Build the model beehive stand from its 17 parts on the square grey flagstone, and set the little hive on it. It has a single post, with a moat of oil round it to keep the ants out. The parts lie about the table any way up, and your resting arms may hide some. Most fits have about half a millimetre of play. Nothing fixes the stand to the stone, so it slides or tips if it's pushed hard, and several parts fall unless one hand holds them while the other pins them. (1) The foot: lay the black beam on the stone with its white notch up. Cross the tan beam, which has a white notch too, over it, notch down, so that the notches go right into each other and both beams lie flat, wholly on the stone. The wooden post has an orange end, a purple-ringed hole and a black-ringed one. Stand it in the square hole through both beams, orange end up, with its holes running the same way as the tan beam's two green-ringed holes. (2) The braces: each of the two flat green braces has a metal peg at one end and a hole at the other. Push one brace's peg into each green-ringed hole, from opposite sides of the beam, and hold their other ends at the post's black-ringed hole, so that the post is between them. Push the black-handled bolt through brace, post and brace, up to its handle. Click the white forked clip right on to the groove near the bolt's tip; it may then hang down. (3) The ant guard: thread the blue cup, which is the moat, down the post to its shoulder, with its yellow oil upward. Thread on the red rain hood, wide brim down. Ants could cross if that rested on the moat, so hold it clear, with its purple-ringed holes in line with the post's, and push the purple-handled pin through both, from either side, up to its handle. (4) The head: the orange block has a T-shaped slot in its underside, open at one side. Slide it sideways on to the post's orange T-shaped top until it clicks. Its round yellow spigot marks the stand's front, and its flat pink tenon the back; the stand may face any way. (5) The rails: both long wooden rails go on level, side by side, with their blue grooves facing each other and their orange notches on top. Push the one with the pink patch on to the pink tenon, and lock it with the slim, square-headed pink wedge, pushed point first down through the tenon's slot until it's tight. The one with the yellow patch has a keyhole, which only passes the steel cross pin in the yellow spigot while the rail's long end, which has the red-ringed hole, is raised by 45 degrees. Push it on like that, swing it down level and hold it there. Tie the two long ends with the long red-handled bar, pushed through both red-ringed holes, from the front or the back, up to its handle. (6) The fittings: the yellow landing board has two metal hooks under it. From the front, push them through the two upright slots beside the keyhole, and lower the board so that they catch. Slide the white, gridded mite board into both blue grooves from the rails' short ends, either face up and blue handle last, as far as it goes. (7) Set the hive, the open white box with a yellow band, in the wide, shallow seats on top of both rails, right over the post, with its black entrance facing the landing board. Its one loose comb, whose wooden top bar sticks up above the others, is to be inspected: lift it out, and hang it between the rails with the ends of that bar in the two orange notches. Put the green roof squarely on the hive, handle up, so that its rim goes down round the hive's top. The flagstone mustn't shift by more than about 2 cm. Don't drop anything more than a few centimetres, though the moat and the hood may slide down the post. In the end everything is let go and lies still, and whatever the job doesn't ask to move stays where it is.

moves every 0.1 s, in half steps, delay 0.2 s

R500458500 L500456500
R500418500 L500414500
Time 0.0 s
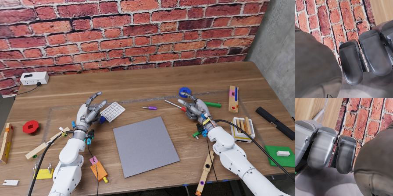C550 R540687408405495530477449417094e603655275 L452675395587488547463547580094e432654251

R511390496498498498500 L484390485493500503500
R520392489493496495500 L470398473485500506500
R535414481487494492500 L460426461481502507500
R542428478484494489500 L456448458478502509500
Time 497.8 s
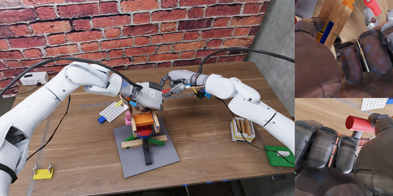C550 R517659395451587490517498401015e620625299 L505661372500586551598489519010e419601295

R483498495
R483498495
R485498495
R486498496
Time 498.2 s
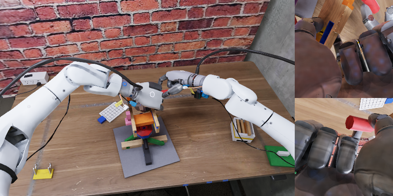C550 R514659395451587490517498401015e619626300 L505661372500586551598489519010e419601295

R490498496
R494498497
R496498497
R496498497
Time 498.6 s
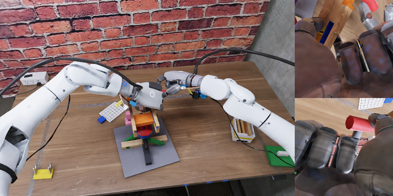C550 R513659394451587490517498401015e619626300 L505661372500586551598489519010e419601295

R496498497
R496498497
R496498497
hold
R494500497
R490500496 L500500500498500500493
R488500496
R488500496
R487500494
R483500493 L504500499
R481500491 L504500499
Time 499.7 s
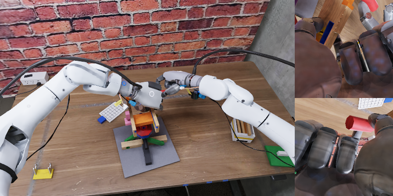C550 R512659394451587491516499401015e618626301 L504661372500586551598489519010e419601295

R479500491 L505500497
R480500489 L507500497
R478500486 L507500497
R478500486 L507500497
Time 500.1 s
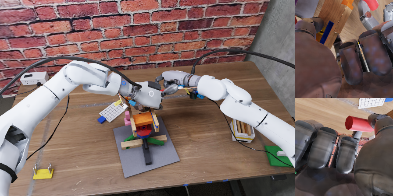C550 R511659395451587491516499401014e617627301 L504661373499586551598490519010e419601295

R485500493
R487500494
R485500493 Le498490502
R487500494 Le498490502
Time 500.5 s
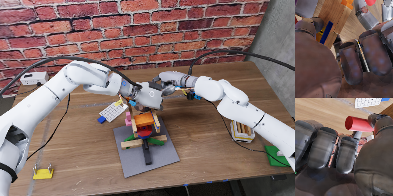C550 R507659393451587491517499401014e616627302 L505661372500586550598489519010e419601295

R487500494
R489500494
R491502492
R493502493 L504500499
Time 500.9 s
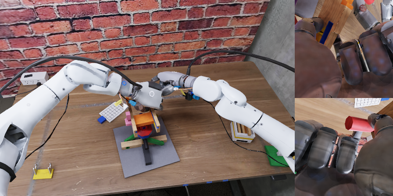C550 R506659393451587491516499401014e615628302 L504661372499586550598490519010e419600295

R493502493 L504500499
R493502493 L504500499
R493500493 L504500499
R493500493 L504500499
R493502493
R493502493500498500514
R493502493500498500507
R493502493
R500504498
R502506498
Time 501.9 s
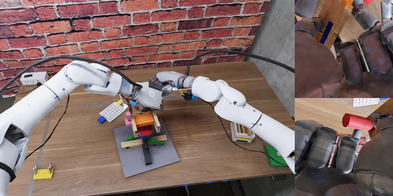C550 R505659392451587491517500401019e615628302 L505661372500586550598489519010e419600295

R502506498
R502506498498500500481
R502504500498500500481
R502504500498500500487
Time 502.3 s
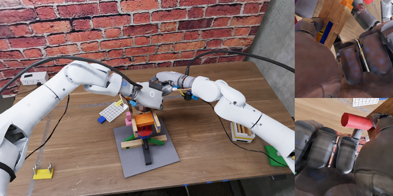C550 R505659392451587491517500401017e615628302 L505661372500586550598489518010e419600295

R502506500498500500487
R502506498498500500487
R502504498
R502504500
R502504500
R502504498
R502504498
R502504498
R502504498
R502504498
R496504497
R490504496 L498500500
R489504494
R489504494
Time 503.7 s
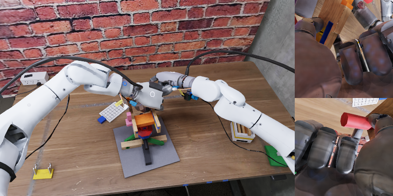C550 R504659392451586491517499401015e615628302 L505661372500586550598489518010e419600295

R493504495
R495504495
R497502495
R497502495
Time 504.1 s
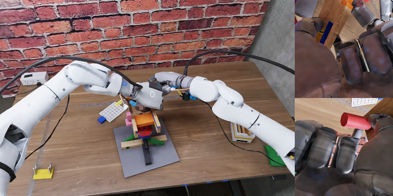C550 R503659392451586491517499401015e614628303 L505661372500586550598489519010e419600295

R497504495
R497504495
R496502497
R496502497
R497504495500498500519 L500500498500500500519
R499504496500498500519 L500500498500500500519
R498504498500498500515 L500500498500500500514
R502504500 L503498494
R502504502 L503498494
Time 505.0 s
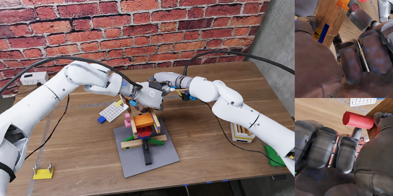C550 R502659391451586490518499402028e614628303 L505661373499586551598490519023e419600295

R502504502 L503498494
R502504502 L503498494
R517492505 L503478492
R533480507 L502458488
R544468513 L500444488
R548464518 L498444489
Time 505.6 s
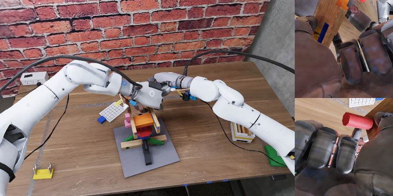C550 R504658391451586489519498402029e615628303 L504659372499586550598490520024e418599295

R530478513 L499466492
R516490511 L501484494
R505498505 L501498492
R505500505 L503498492
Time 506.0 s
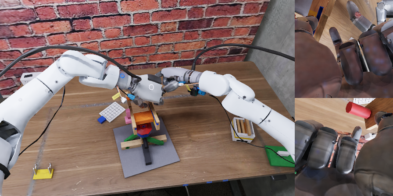C550 R510653392451586489519498402029e618625302 L504651372499586551598489520024e417596294

R507500505 L503498492
R507500505 L503498492
R507500505 L503498492
R507500507 L503498492
R509500508 L503498494
R509500508 L503498496
R509502508
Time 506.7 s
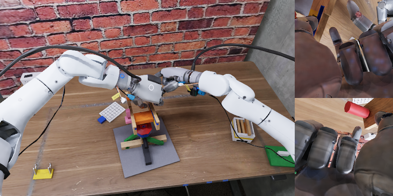C550 R509653392451586489519499402029e618625302 L504651371499586551598490519024e417596294

R509502508
R509502508
R509502508
R509502508
R507500507
R503500505
hold
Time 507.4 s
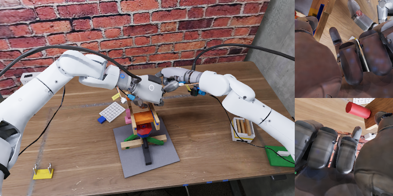C550 R510653392451586489519499402030e618625302 L504651371500586550598490519024e417596294

hold
hold
L499490492503486494540
L499482484504470490540
L496482477504464488537
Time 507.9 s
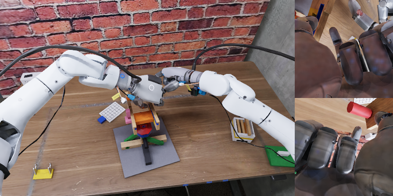C550 R510653393451586490518499402030e618625302 L504650370499586551597489520034e416596293

L499484471504464488519
L501484472506464489509
L501484470506464489500
L498480465508466489500
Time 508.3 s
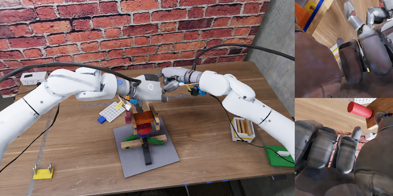C550 R510653393451586490518499402030e618625302 L504645368493585553588480543078e407600282

L494474461510466489500
L491470456512466490500
L489470454514468488500
L485470453518470489500
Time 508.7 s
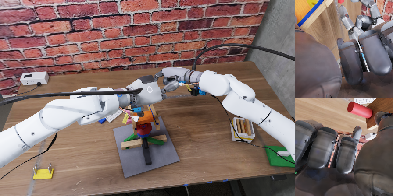C550 R510653393451586490518499402030e618625302 L502639362485581556572470562078e400603269

L484472451520470489500
L480474450520472487500
L476478449520474487500
L467488454521474485500e498536439
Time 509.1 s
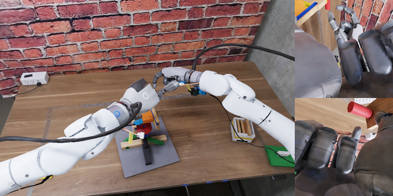C550 R510653393451586490518499402030e618625302 L498631355478573564554454571078e397605258

L467494456519476483500e500540437
L458504461517478481500
L451508466518478479500
L444520473516478476500
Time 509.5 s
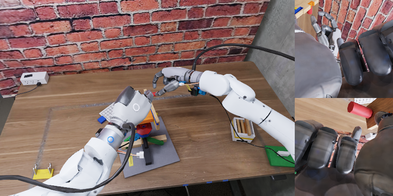C550 R510653393451586490518499402030e618625302 L491624348473562573536436568078e396611247

L441528478514478476500
L434540485510476473500
L431544489509478471500
L432550493505478470500
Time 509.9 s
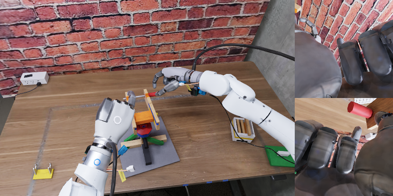C550 R510653393451586490518499402030e618625302 L480623344471555578514422560079e397616237

L432552497503476470500e522550463
L458538497501484482500e519540469
L454536497499484482500
L443538499500480476500
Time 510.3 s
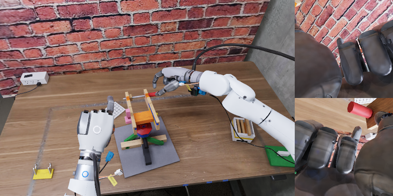C550 R510653393451586490518499402030e618625302 L467630343471557577490418557079e399623232

L458534499497484481500
L462538496495484481500e523538469
L450542498496480475500e530546462
L456536497497482481500
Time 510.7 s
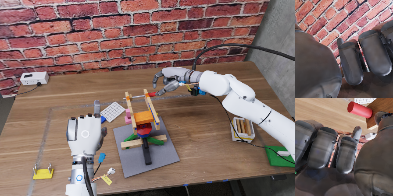C550 R510653393451586490518499402030e618625302 L459636343471561574473421555079e402628229

L456536495497482483500
L448544496494478477500
L460536496495482483500e529534468
L462532496497482483500e537538461
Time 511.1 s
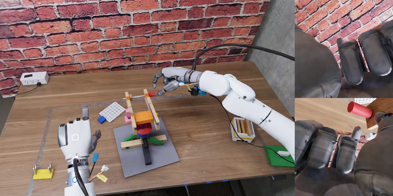C550 R510653393451586490518499402030e618625302 L450643343471567568455428552079e407635224

L447548491492478476500
L457540493493482483500
L459532493494482485500e539532470
L451544492491478478500e552542466
